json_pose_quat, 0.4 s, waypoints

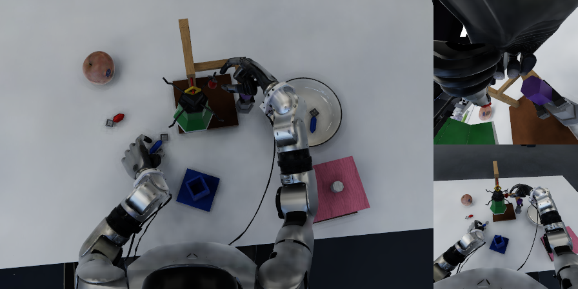R 425 -58 163, -6 87 -50, -100 -4 6, 26, tips -12 -77 136, -12 -116 135, 0 -77 86, 15 -79 83, 27 -83 74. L 317 112 8, 49 -42 -77, 65 76 0, 28, tips 0 76 133, -3 117 132, 6 81 80, 21 84 75, 35 84 71. Camera 69 -38 956, 26 0 -97, -1 -100 0
{"right": {"position": [0.425, -0.058, 0.163], "rotation": [0.328, -0.613, 0.611, 0.379], "gripper": 0.026, "thumb": [-0.012, -0.077, 0.136], "index": [-0.012, -0.116, 0.135], "middle": [0.000, -0.077, 0.086], "ring": [0.015, -0.079, 0.083], "little": [0.027, -0.083, 0.074]}, "left": {"position": [0.317, 0.112, 0.008], "rotation": [0.319, 0.323, 0.883, -0.119], "gripper": 0.028, "thumb": [0.000, 0.076, 0.133], "index": [-0.003, 0.117, 0.132], "middle": [0.006, 0.081, 0.080], "ring": [0.021, 0.084, 0.075], "little": [0.035, 0.084, 0.071]}}

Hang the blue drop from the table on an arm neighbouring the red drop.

{"right": {"rotation": [0.327, -0.612, 0.612, 0.380], "gripper": 0.031, "thumb": [-0.012, -0.078, 0.136], "index": [-0.012, -0.115, 0.134]}, "left": {"position": [0.318, 0.111, 0.007], "rotation": [0.320, 0.323, 0.882, -0.120], "gripper": 0.002, "thumb": [0.002, 0.082, 0.130], "index": [-0.001, 0.109, 0.129], "middle": [0.006, 0.081, 0.079], "ring": [0.021, 0.083, 0.075]}}
